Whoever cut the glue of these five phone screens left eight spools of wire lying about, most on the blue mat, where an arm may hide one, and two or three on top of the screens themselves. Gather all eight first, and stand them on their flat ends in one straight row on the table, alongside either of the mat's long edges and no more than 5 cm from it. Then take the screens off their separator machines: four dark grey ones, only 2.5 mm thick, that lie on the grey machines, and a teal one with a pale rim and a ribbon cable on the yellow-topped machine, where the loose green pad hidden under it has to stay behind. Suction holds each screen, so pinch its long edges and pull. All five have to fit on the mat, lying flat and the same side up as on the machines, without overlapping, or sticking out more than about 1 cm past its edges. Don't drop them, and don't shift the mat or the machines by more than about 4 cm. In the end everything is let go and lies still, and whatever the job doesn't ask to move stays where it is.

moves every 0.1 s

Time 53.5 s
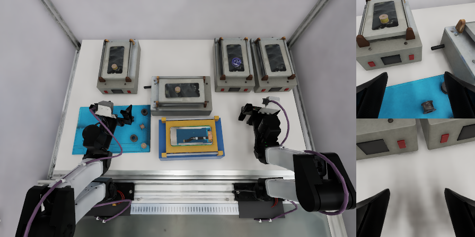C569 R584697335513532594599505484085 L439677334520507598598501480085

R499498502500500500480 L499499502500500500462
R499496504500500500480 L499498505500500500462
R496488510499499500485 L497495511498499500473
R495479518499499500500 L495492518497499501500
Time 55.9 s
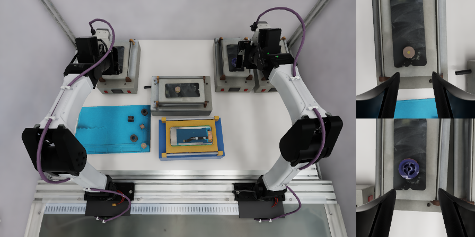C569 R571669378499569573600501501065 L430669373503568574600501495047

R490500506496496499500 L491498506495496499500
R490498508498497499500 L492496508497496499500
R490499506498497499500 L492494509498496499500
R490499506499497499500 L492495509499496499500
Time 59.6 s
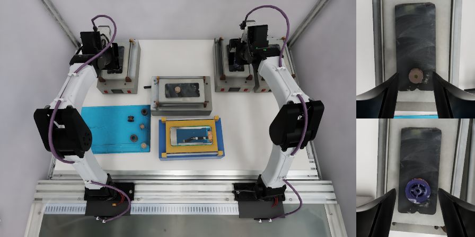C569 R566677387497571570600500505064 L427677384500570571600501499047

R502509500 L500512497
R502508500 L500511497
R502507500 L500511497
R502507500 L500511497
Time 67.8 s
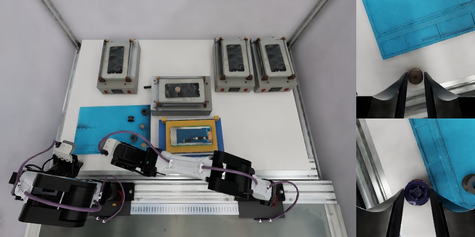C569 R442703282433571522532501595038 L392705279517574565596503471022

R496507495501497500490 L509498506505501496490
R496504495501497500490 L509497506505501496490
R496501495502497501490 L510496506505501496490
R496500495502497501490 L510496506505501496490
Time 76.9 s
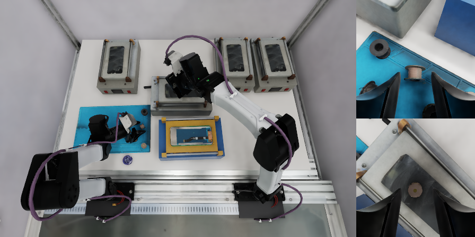C569 R498677353451571550572500570047 L458704317579537549553500415044

R499509500 L500501503
R498507500 L500500502
R499507500
R499508500
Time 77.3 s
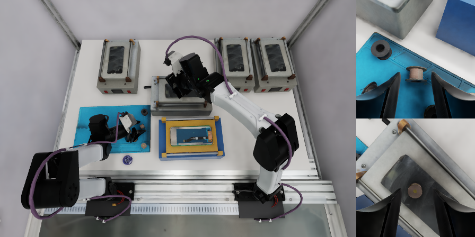C569 R498678353451571551572500570047 L458704317579537549553501415044

R500507500
R500505500
hold
hold
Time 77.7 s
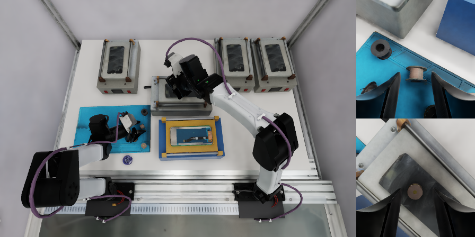C569 R498680353451571551572500570047 L458704317579537549553500415044

hold
hold
hold
R500499499500501500460 L500500500500500500460
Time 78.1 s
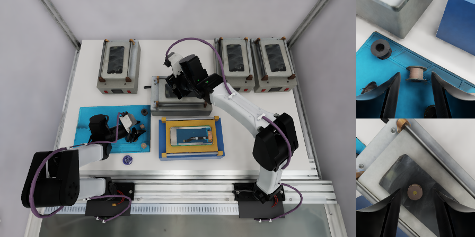C569 R498680353451571551572500570041 L458704317579537549553500415039

R499499499500501500460 L500499500500500500460
R499499499500500500465 L500500500500500500467
R499499499500500500477 L500499500500500500471
R500499499500500500477 L500499500500500500471
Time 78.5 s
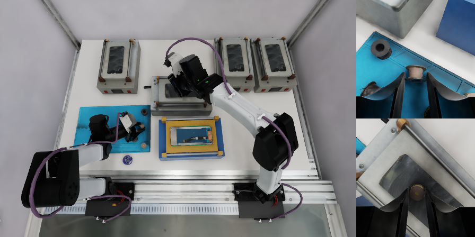C569 R498680353451571551572500569023 L458704317579537549553500415029

R500499499500500500477 L500500500500500500471
R500496499 L500497500
R500493499 L500495500
R499482498 L500485500
R498472497 L499476500
R492465488 L497470499499500502490
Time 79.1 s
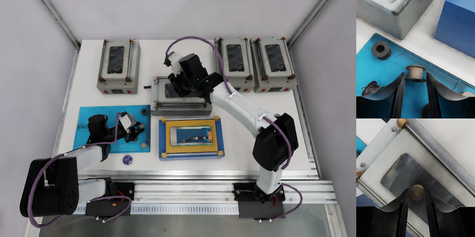C569 R498677353452572550572500569023 L458701317579537550553501415029

R485463479 L495469499498499503490
R482472467500501500490 L492477495495498506490
R481474460500502500490 L490486490492498508490
R481472461502504502490 L486494486489497511490
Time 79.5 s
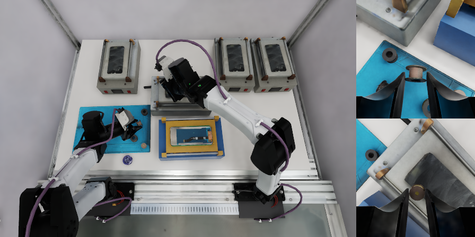C569 R490675344452573548571500570023 L457692316576540551554502416029

R484473462503506502490 L484496485488496513490
R486479463502507502490 L481498483487495516490
R486483464502508502490 L479498481486494518490
R486485465502508502490 L477500478484494520490
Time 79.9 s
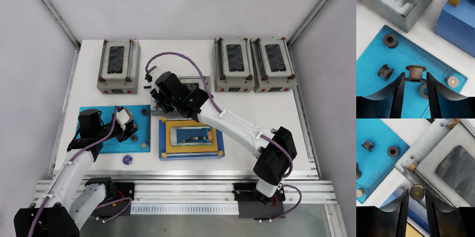C569 R483673331454573550573500568023 L452690313567555549559501419029

R487484466502508502490 L475501475483493522490
R486483467502508502490 L472503473481493523490
R487483467502508502490 L471504472481492524490
R488486466502508502490 L469504472480492524490
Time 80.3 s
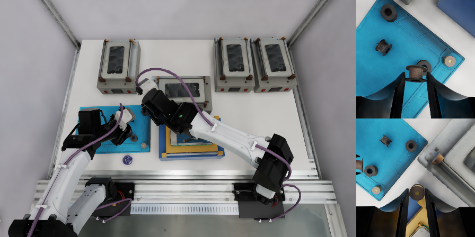C569 R475674320455573552575500566023 L446690307551574543564500423029

R488488466502508502490 L469504471480492523490
R488491467502508502490 L468503471480492523490
R488494468502508501490 L468503471479491522490
R489499469502508501490 L469503471478491522490
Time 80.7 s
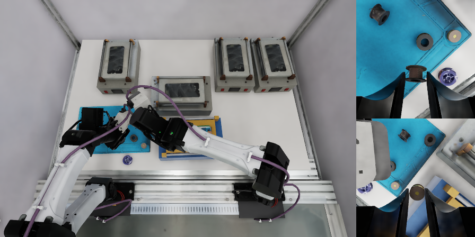C569 R468673308456572554578501563023 L439691300532589532569501427029

R489504470502508500490 L469502472478490521490
R488509471501508499490 L469501472478490521490
R488515472501509498490 L469500471478490521490
R487521474500509497490 L470500471478491520490
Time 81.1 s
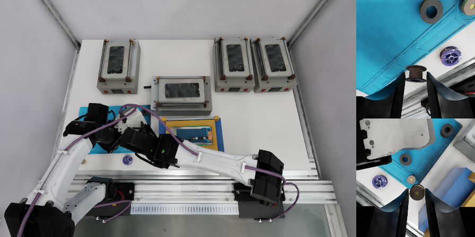C569 R463676297457571555580501560023 L431694293513598513574500433029

R487519475501509498490 L470498472479491520490
R486514478502508500490 L471499472479491519490
R487511480502508501490 L472500473480492518490
R487511484502507501490 L474501475483493515490
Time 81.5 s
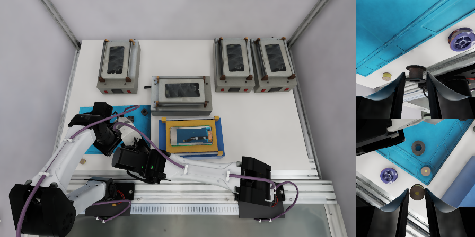C569 R458684287460572556582501557023 L425696287496600496579500439029

R488512486502507501490 L474502476485494512490
R490515489503506500490 L477506478489496509490
R491515491503506500490 L478512477491496507490
R492514495503505501490 L483516478493498505490
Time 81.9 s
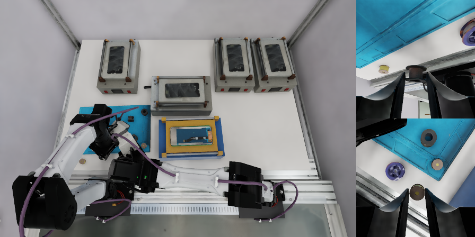C569 R455691282463573557584500555023 L420699282490599487582501443029

R493511499503504502490 L487517484495500503490
R494506502503504502490 L490512492497501502490
R497506504503503501490 L492510495497501502490
R500510504503503500490 L493509495497501501490
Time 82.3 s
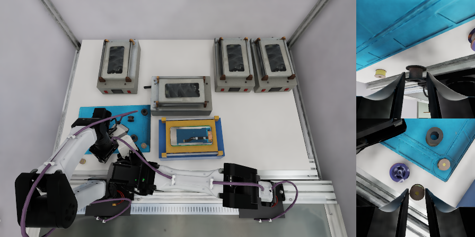C569 R453693281462572558585502553023 L418703281489598487582501443029

R501512503503502499490 L494509494497501501490
R502511503503502498490 L494507493497501501490
R502511503503502498490 L494506493497501501490
R502511503503502498490 L494506493496501501490
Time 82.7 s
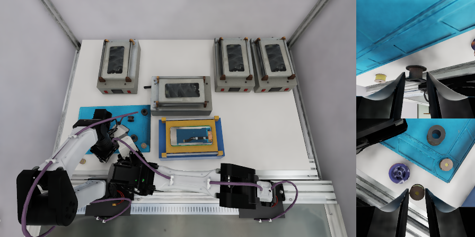C569 R453696281462572558585502553023 L418705281489599488582502443029

R503512503503502498490 L494506492496501501490
R504510503503502498490 L495504492495501501490
R504507503502501498490 L495502491496501501490
R503504504502501498490 L495500492496501501490
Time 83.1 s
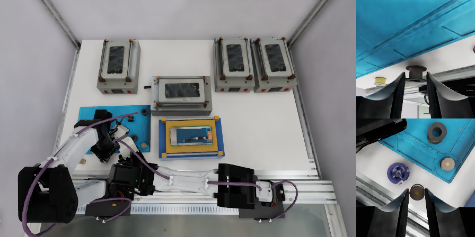C569 R453698281462572559585502553023 L418707282489599487582502443029

R503503504502501498490 L495500491496501501490
R503503504502501498490 L495499491496501501490
R503503504502501498490 L495499491495501501490
R503503504502501498490 L495499491496501501490
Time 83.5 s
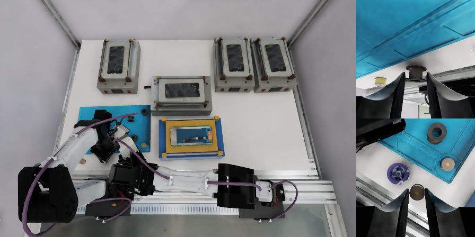C569 R453698281463572559585501552023 L418707281489599487582502443029

R503502503 L496499492496501501490
R503501503 L498499493496501501490
R502500502 L499499495
L500499497
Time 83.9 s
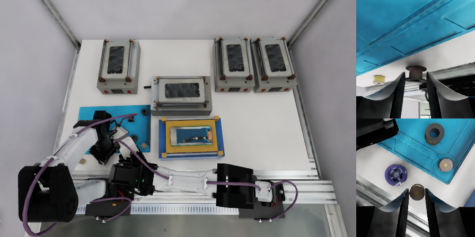C569 R453698282464571560586500552023 L417707279488598484582501442029

hold
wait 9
R501502500
R501504500
R501509500
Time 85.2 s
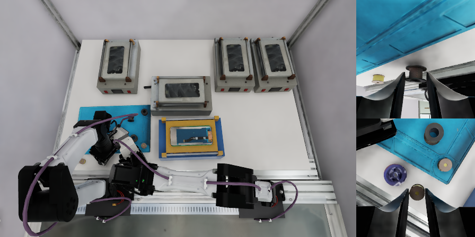C569 R454699282464571560586499552023 L417707279488598483582500442029

R501511500
R499510501
R496509501
R494508501
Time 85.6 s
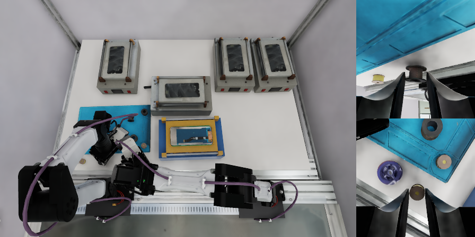C569 R455702281466572560586498552023 L417707279488598483582500442029

R494508501501500503490
R495508501
R495508501
R494505501500501503490
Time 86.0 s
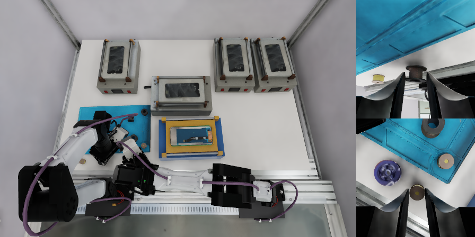C569 R455705281466572560585498552023 L417707279488598483582500442029

R494501501500501503490
R494499501500501503490
R494498501500501503490
R494498501500501503490
R494498501500501503490
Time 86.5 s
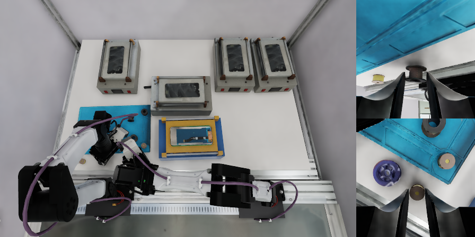C569 R455706281466572560585497552023 L417707279488598483582500442029

R494498501500501503490
R495497501500500503490
R496496501
R497496501
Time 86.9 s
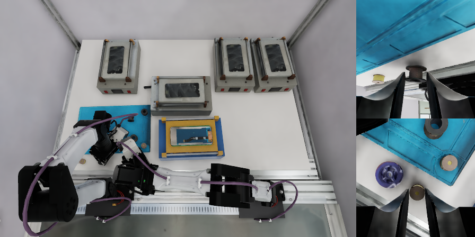C569 R454706282464571560586499552023 L417707279488598483582500442029

R499497501
R500498500
hold
hold
R500498500500500500516 L500500501501500500526
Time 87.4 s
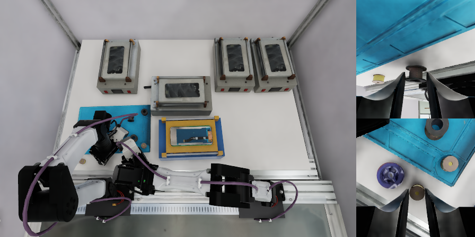C569 R454705282464571560586499552023 L417707279488598483582500442029

R500498500500500500516 L500500501501500500526
R500496500501500500515 L500497500501500500525
R500494500 L500494500
R500488500502500501500 L501482502502500499500
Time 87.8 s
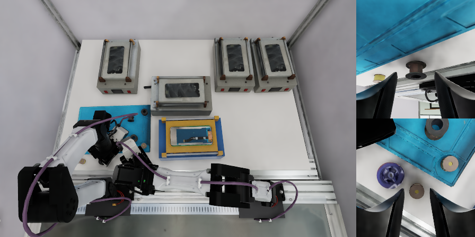C569 R454705282464571560586499552038 L417706280488598485582501442054

R500481501 L502471502503500498500
R500472500503500502500 L509466510504503496500
R500462500503500502500 L516468515504506495500
R499452501504499503500 L523477520505511491500
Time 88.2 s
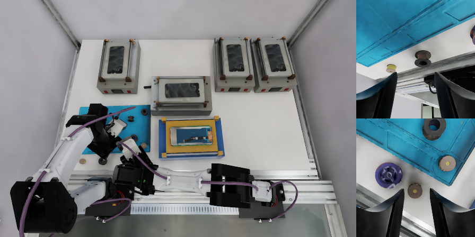C569 R454704282465571561586498551038 L418696287489599495580506440054

R498444502504499504500 L527485522506515489500
R498443504505498504500 L528492524508517486500
R499446506505497503500 L529494529510520485500
R500454512505496502500 L530494534512521483500
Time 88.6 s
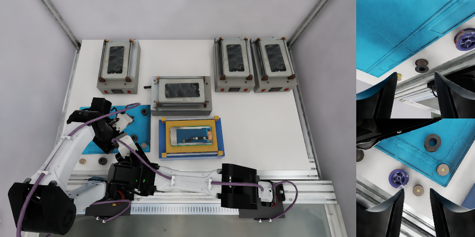C569 R452692283461568563585501552038 L425693293499600502572502431054

R501459517505496501500 L531494539514522481500
R500465523505496501500 L532494542515522480500
R499469527505497502500 L533496542515523479500
R498474528505496503500 L534496542514523479500
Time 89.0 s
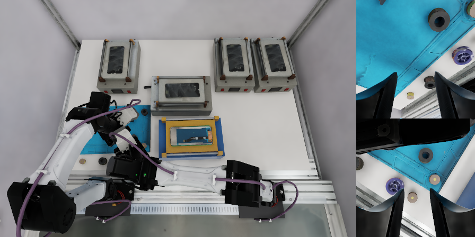C569 R453688289461566565585498553038 L433691303517598513559501419054

R494477526504495504500 L534495543514523478500
R491480522504494506500 L533494544513522477500
R490485520504494506500 L532493544513521476500
R491492516504494506500 L532494542512520476500
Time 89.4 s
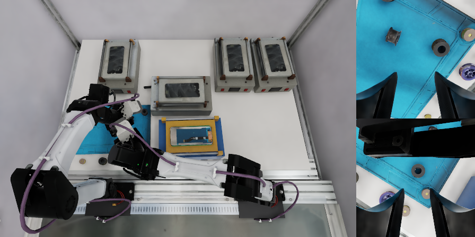C569 R452686297459562567584498554038 L440691314537591516544498410054

R493499513503494505500 L532493539512520476500
R494505508503494504500 L530497536511519477500
R493506506503494504500 L528499533511518478500
R493507503502495504500 L526502530509516480500
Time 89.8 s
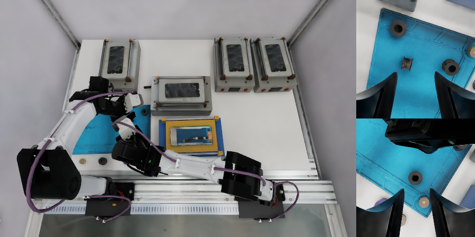C569 R452688301456559568583498556038 L447692324555582515530497405054

R493508501502495504500 L523502526508514482500
R494506501501496503500 L519500521507511486500
R495507500501496502500 L515499517507508488500
R496507500500497501500 L513498515506506490500
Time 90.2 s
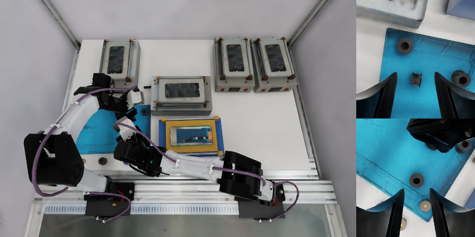C569 R451690301453556568582499557038 L451694328563577512521498402054

R497510499500497501500 L512498514505505491500
R498511499500497500500 L511499513504504492500
R499513499500497499500 L510499512504503493500
R499513499499497499500 L511500511503503494500
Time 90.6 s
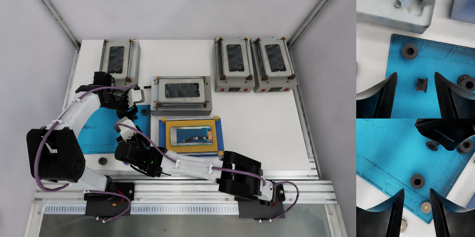C569 R450690301452555568582500557038 L453694331565575512520499402054

R499514499499497499500 L512500511503503494500
R499514499499497498500 L511499510503503494500
R499514498499497498500 L509499507503503494500
R499513498499497498500 L509497504502503495500
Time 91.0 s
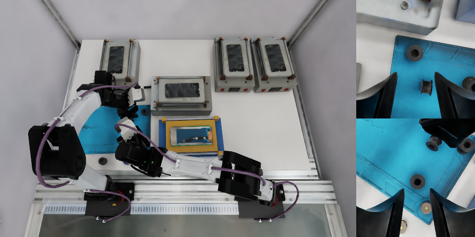C569 R450691301452555569582500557038 L453695333566574513520499402054

R499512498499497498500 L509497504502503495500
R499512498499497498500 L509497503502503495500
R500512498499497498500 L508498502502503495500
R500512498499497498500 L508498501501502495500
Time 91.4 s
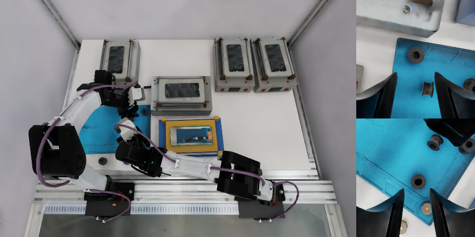C569 R450692301452555568581500558038 L454695334568573513519500402054

R500508499 L506499501501502497500
R499503500 L504499500
R499498501
R499497500
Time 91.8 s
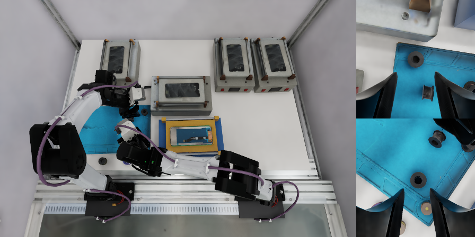C569 R450694301451556567580499560038 L455695334570571512518500402054

R500498500
R500498500
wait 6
R499501502500500500517 L501502501
R498503504500501500517 L503505501
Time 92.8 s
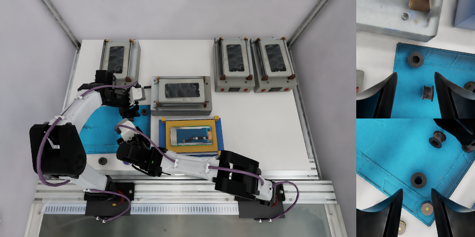C569 R450694301451556567580500560048 L455694334570571512517500402054

R496509508500501500513 L508510502
R493514512 L511516502
R493512511 L509516501
R492511510 L506520499498498501500
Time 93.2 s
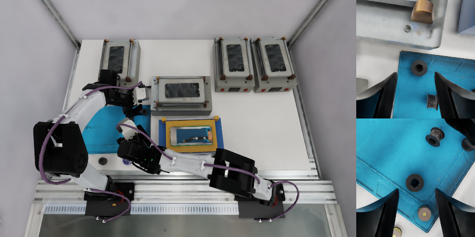C569 R451699303453558567581498558055 L459695336570570513515503401054

R490506508 L503522496497497501500
R488502507501499503500 L502522495496497501500
R488504507501499503500 L502522494496497501500
R490505506 L501520495496497501500
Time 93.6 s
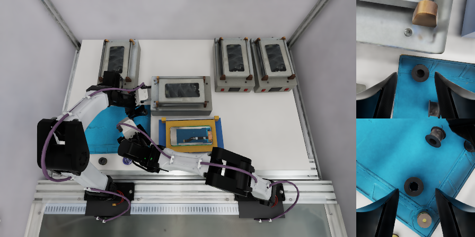C569 R450702305453558567581498558055 L461699337571569514516503401054

R490504505 L500520494496497502500
R491502504 L499518494496498502500
R492503503 L499518493496498502500
R492504503 L498519493496498502500
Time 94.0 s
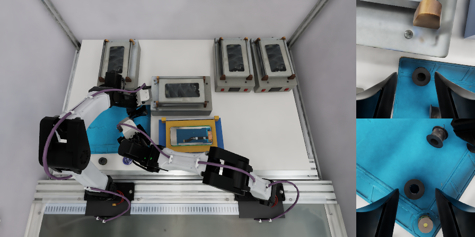C569 R449704305453557567581499558055 L461701337571569514516504401054

R493503503 L497518492496498502500
R494503503 L497516492496498502500
R495501503 L497514492496498502500
R495499503 L497512492496497502500
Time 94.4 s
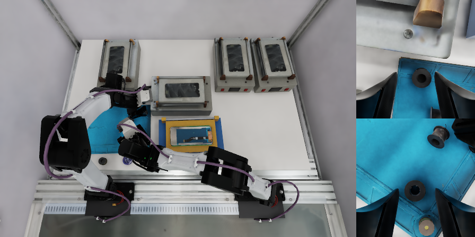C569 R449705306452557567581499558055 L462702337571569514516504401054

R495499502 L496512492496497502500
R495499502 L496512491496498502500
R495499501 L497510492496498502500
R496499501 L497506496498499502500
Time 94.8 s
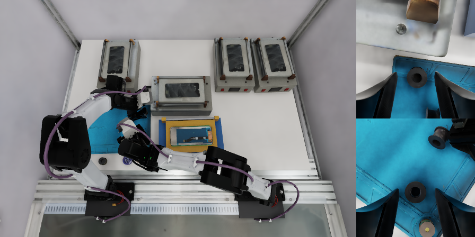C569 R448705306452557567581499559055 L461704335570570513517501401054

R497498501 L498503499
R498498501 L499502500
hold
hold
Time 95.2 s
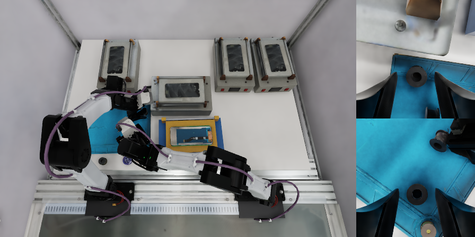C569 R447704306451556567581500559055 L461705335569571513518501402054

hold
hold
R501501499500500499460 L501499500500500499460
R501500499500500500460 L501499500500500499460
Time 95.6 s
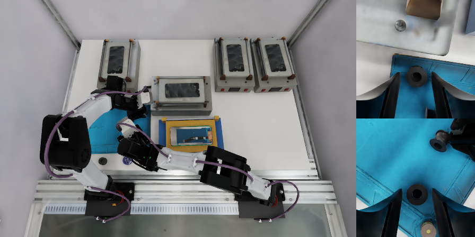C569 R447704306451556567581500559037 L461705335569571513518501402037

R501500499500500500460 L501499499500500499460
R501500500500500500471 L501499500500500499472
R501500500500500500471 L500499500500500499471
R501500500500500500471 L501498501500500499471
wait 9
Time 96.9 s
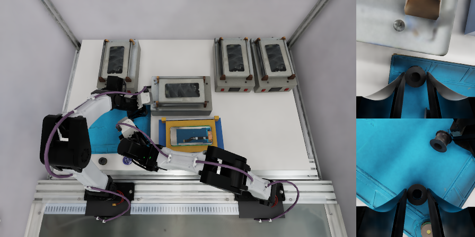C569 R447704306451556567581500559030 L461705335569571513518500402029

R501498499 L500494501
R501496499 L500490501
R501491500 L498478499
R501487500 L497466499
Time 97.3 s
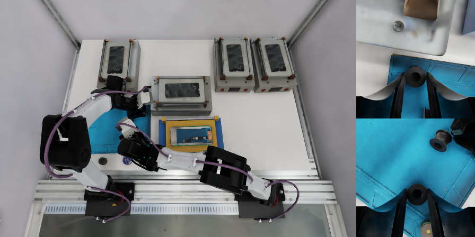C569 R447704306451556567581500559030 L461704334569571511518498402029

R500479499 L487461492502496500490
R500471499 L479458485503492500490
R499465497500497499490 L468467478502485500490
R496459495500494500490 L462481472500479500490
